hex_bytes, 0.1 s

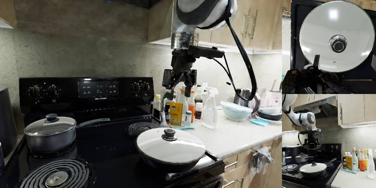R 142 116 509, 0 100 2, -82 1 -57, 88. Camera 422, 1 20 98, 100 -3 0

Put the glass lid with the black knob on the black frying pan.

800800800800800800000
